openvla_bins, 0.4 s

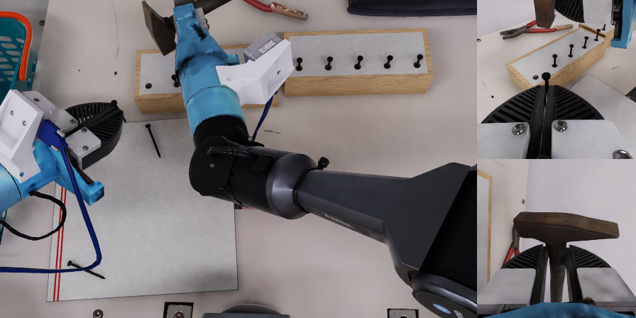R -61 -178 676, -21 -80 57, -17 -54 -82, 20. L -162 -53 696, 65 -50 58, 74 60 -31, 2. Camera 708, -7 -37 -93

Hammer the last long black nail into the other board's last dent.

128 128 128 128 128 128 0 128 128 128 128 128 128 0
